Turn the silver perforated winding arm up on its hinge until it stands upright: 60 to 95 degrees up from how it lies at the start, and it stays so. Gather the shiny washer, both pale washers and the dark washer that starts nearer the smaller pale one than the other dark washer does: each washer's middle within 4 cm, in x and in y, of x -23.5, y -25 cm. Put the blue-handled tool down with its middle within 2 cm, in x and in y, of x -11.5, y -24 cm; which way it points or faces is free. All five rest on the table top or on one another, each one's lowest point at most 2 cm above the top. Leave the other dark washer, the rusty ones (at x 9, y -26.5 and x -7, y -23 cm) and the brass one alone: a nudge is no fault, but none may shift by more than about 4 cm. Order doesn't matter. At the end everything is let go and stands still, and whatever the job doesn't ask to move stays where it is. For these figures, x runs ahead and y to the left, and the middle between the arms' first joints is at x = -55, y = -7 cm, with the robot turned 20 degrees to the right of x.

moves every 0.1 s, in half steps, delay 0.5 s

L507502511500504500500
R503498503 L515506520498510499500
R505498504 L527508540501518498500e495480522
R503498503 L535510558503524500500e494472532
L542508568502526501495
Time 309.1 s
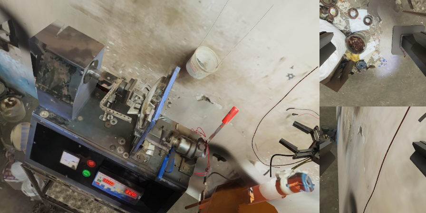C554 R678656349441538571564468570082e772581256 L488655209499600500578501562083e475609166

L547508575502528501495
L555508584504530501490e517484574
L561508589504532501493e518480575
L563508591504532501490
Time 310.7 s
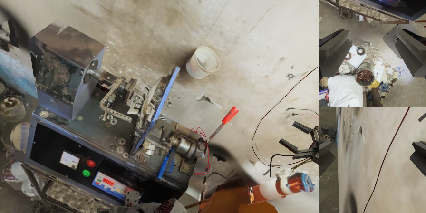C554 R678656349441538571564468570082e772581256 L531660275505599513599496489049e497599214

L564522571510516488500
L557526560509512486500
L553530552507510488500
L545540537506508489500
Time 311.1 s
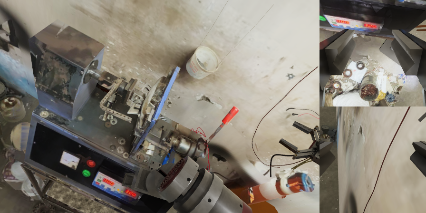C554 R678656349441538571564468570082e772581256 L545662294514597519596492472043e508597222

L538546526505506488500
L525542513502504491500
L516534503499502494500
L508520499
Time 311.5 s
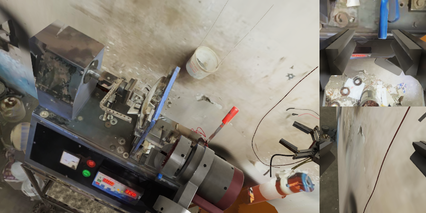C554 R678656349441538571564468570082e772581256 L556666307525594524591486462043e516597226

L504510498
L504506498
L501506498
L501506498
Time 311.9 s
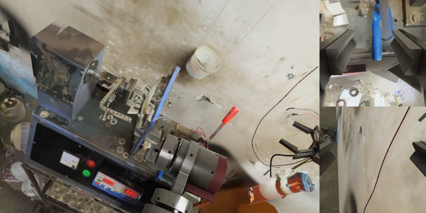C554 R678656349441538571564468570082e772581256 L561673312531591526589481458043e520599227

L501506498
L501508498
L501508498
L503506497
L503506497
L501506498
L501506498
L501506498
L501508498
L501508498
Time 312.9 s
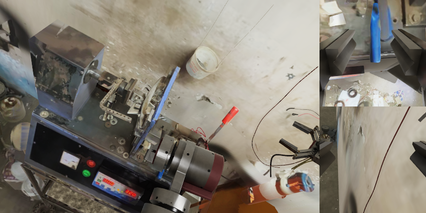C554 R678656349441538571564468570082e772581256 L561674312532591526589481458043e521599227

L501506498
L501506498
L501506498
L501506498
L501506498
L503506497
L503506497
L501508498
L500508500
L500506497
L503506497
L501506498
L501506498
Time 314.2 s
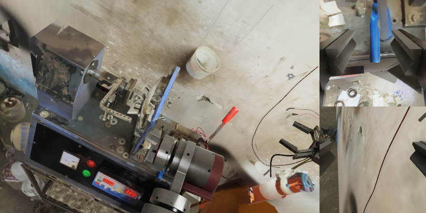C554 R678656349441538571564468570082e772581256 L561674312532591525589481459043e521599227

L501506498
L504516495499500502493
L508526494499500502493
L511536493500500500495
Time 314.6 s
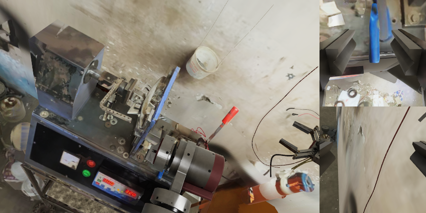C554 R678656349441538571564468570082e772581256 L562674312532591526589481458043e521600227

L512542492
L509538492
L505532494
L504520495499502502493
L504510495499502502493e497496500
L504506498502500501486e494496501
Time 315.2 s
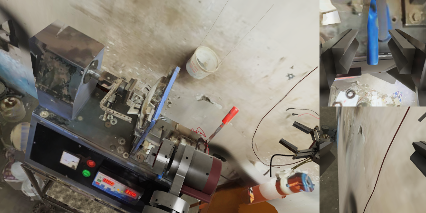C554 R678656349441538571564468570082e772581256 L563679311533591526589480460036e522602226

L500506500502500501486
L498506499499502502486
L500506497499502502489
L503506497502502501490
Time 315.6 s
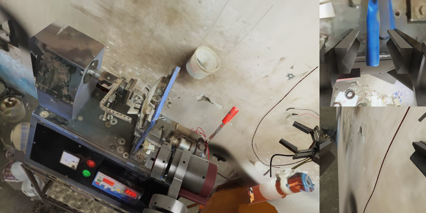C554 R678656349441538571564468570082e772581256 L565683310533591525589479459029e522604225

L501508498502500501490
L498506499499500502494
L500506497499502502494
L503504500500502500494
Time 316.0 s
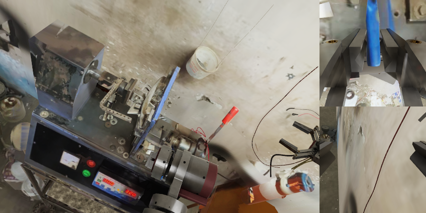C554 R678656349441538571564468570082e772581256 L564682310533591525589479460016e522603226

L503506497
L503506497
L503508497
L501508498
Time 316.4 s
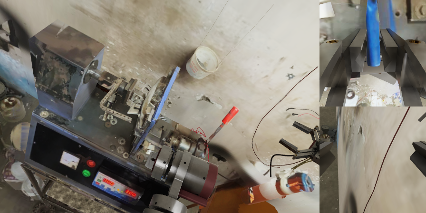C554 R678656349441538571564468570082e772581256 L564682310532591525589480460016e522603226

L501506498
L503506497
L503506497
L501506498
L501506498
L501506498
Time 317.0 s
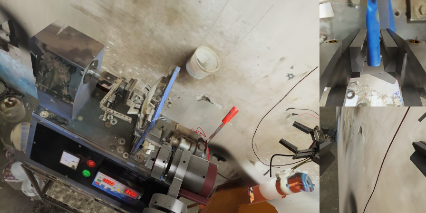C554 R678656349441538571564468570082e772581256 L564682310533591525589479459016e522603226

L503506497
L503506497
L501508498
L501506498
L503506497
L501506498
L500508497
L500508497
L503506497
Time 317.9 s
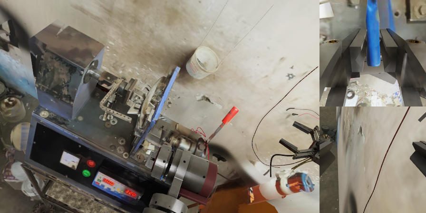C554 R678656349441538571564468570082e772581256 L564682310533591525589479459016e522603226

L503506497
L501506498
L501506498
L501506498
L501506498
L501506498
L501508496
L501508496
L501506498
L501506498
L501506498
L501506498
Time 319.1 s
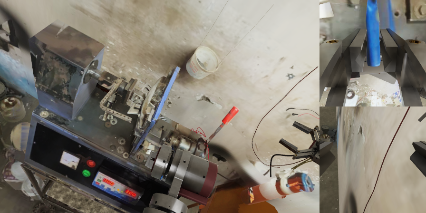C554 R678656349441538571564468570082e772581256 L564682310533591525589479459016e522603226

L501506498
L503506497
L503508497
L500508497
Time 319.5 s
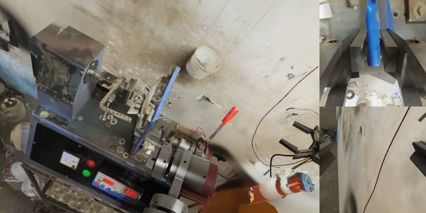C554 R678656349441538571564468570082e772581256 L564682310533591525589479459016e522603226

L500506497
L501506498
L501506498
L501506498
L501506498
L503506497
L503506497
L506500487496496505490
L510490475494490508490
L510486469492476509490
L505482465490464510490
L494490479493450505490
L487496494497438500490
L484504507501430496490e489512491
L483508517506426492490e495516491
L484510523512432495490
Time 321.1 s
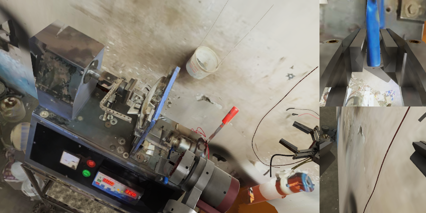C554 R678656349441538571564468570082e772581256 L567678304524594524596481480016e520603225

L489512522514436496490
L494520516514444496490
L503526513514452499490
L506528505510466500490
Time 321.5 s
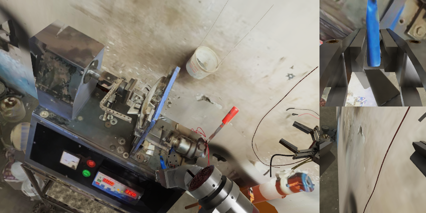C554 R678656349441538571564468570082e772581256 L562676306511593534591477534016e520605224

L508524499507480501490e516508500
L507516498503492500517e502496501
L507508498500502503517
L504504498500502500513
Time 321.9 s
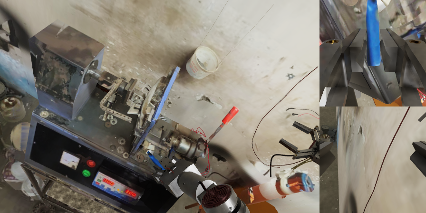C554 R678656349441538571564468570082e772581256 L559678311495589546565468569016e523610222

L505504497
L503504497
L504506498
L505506497
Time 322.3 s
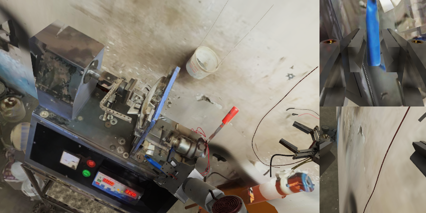C554 R678656349441538571564468570082e772581256 L560682311491588547558466574029e526612222

L505506497
L505506497
L505506497
L504506498
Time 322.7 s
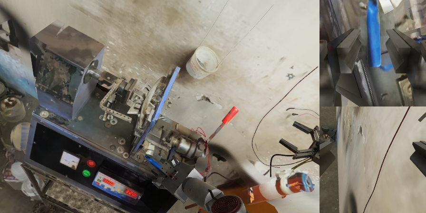C554 R678656349441538571564468570082e772581256 L560682311491588547558466574031e525612222

L504504498
L505504497
L505506497
L505506497
L504506498
L506506499
L505506497
L505504497
L504506498
L505506497
L505506497
L504506498
L505504497
L507504498
L504506498
L505506497
L505506497
L504506498
L505496494499508504500
L503486490498514506500
L495472488499524507500
L484460484500532510500
L466458488500534513493
L455454491501536514493
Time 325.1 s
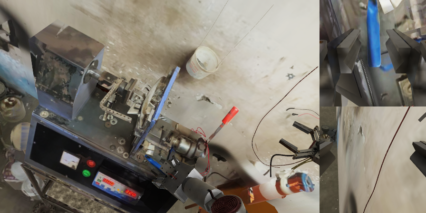C554 R678656349441538571564468570082e772581256 L560681311491588547560467573031e524611222

L442452498506538515487
L431452502507540516491
L424454507509538515489
L423450512511538515493
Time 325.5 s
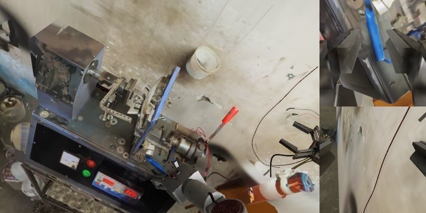C554 R678656349441538571564468570082e772581256 L556673308495587548577473558029e516608221

L423452517514536514493
L424454523517532514500
L427456528520530511494
L434458533521528509495
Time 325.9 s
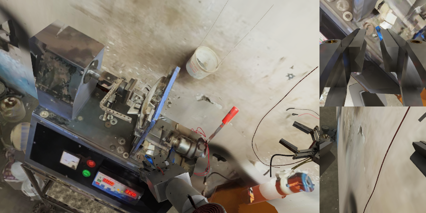C554 R678656349441538571564468570082e772581256 L543661309500585553594481530014e502602215

L442466535521522509500
L451474537522520508500
L468486539521518507500
L477500538517514504500
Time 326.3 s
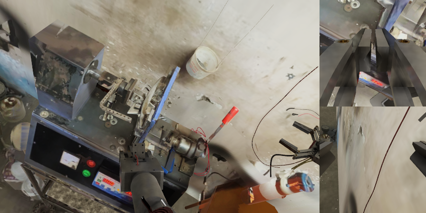C554 R678656349441538571564468570082e772581256 L528650314508577563599490501000e490598206

L494506532510510503500
L503508528507506501500
L509494520504504501500
L511482512
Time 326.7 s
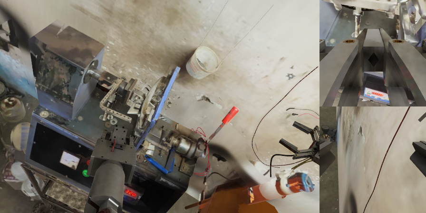C554 R678656349441538571564468570082e772581256 L517641323514566574599498484000e484597200

L513474513
L513468519
L516464524
L518462528
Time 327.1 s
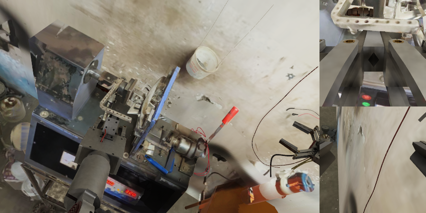C554 R678656349441538571564468570082e772581256 L515641329516562577598500479000e484597200

L522460536
L525462542
L528466544
L529472547
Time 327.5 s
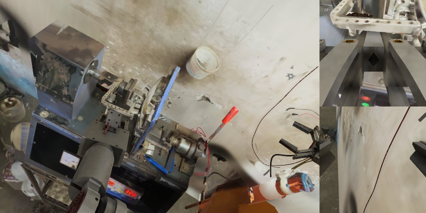C554 R678656349441538571564468570082e772581256 L516635332516563576598500479000e486594204

L530478548
L532484550
L527492546
L528496541
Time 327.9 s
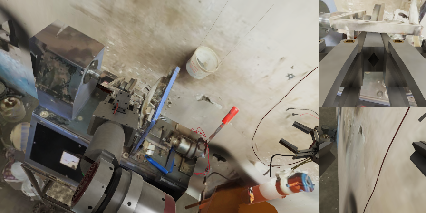C554 R678656349441538571564468570082e772581256 L519626340516562577598500479000e492588212

L523502535
L521504528
L515504520
L514504514
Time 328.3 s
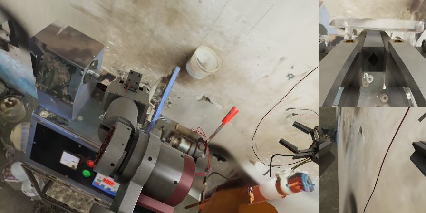C554 R678656349441538571564468570082e772581256 L523622350516562577598500479000e500583220

L511504509
L507504504
L507504501
L506504502
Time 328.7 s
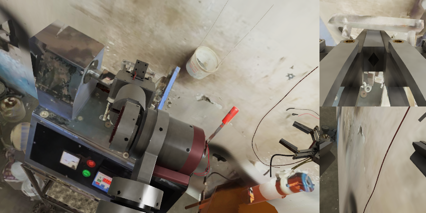C554 R678656349441538571564468570082e772581256 L526622356516562577598500479000e508580225

L504504501
L504504501
L504506501
L506504502
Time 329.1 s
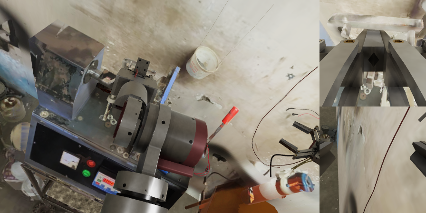C554 R678656349441538571564468570082e772581256 L526622357516562576598500479000e510580226

L497502487499502502500
L490502474497504500500
L472510459494502501514
L463518444492500501507
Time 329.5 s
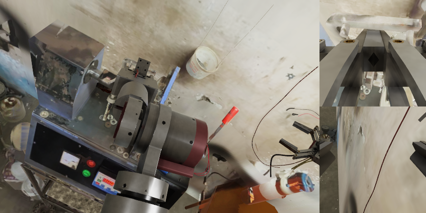C554 R678656349441538571564468570082e772581256 L526622357516562576598500479000e508580225

L462538440492500501507
L464556439494500501500
L472578446494498501508
L474594450493496502507
L487610453495498503510
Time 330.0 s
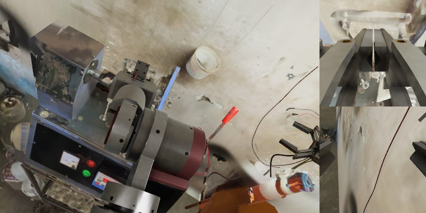C554 R678656349441538571564468570082e772581256 L524620349519564574597498477008e502581221

L490620455497498503507
L499626457496498502509
L505626460497498503506
L512618463
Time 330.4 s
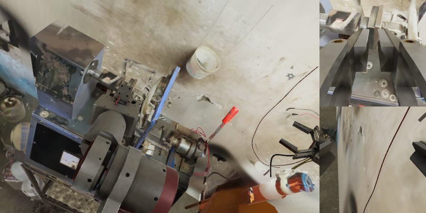C554 R678656349441538571564468570082e772581256 L519632338518566573598497479014e492589212

L517614464
L517600473499502502500
L519590480500502503500
L516568487
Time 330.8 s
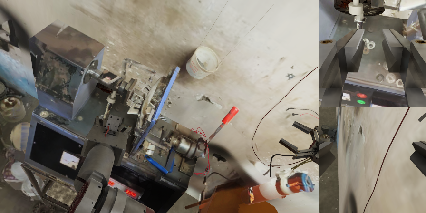C554 R678656349441538571564468570082e772581256 L517655331515567573598498482024e489601204

L516550490500502503500
L512526495e512522495
L509516495
L509512495
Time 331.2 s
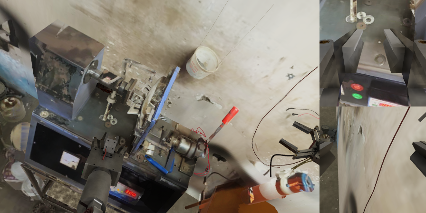C554 R678656349441538571564468570082e772581256 L518673326513567573598500483025e491611199

L508508496
L508508496
L508508496
L507508495
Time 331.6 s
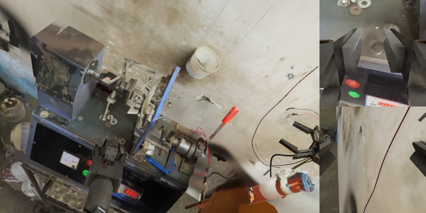C554 R678656349441538571564468570082e772581256 L520679326513567573598501482025e493616198

L507508495
L508508496
L508508496
L507508495
L507508495
L508508496
L508508496
L507508495
L505508497
L508510496
L508508496
L507508495
L508508496
L508508496
L508508496
L505508497
L507508495
L508508496
L509510495500502500495
L509510492500502500495
L509510492497502500494
L509510492497502500494
L511508493500502500494
L511510493500502500495
L509510492
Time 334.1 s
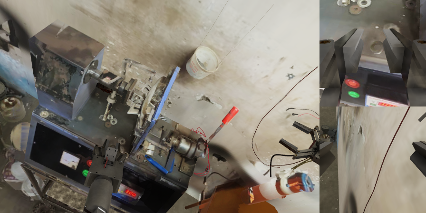C554 R678656349441538571564468570082e772581256 L520680325513567573598501482021e493616197

L509510492
L508512496
L507512498
L510512498
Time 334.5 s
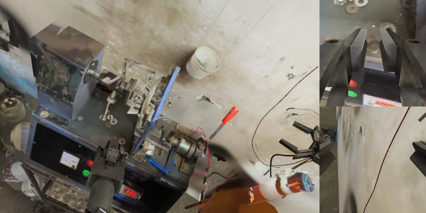C554 R678656349441538571564468570082e772581256 L521680324513567573598500482014e493617197

L508512499
L508512499
L510512498
L510512498
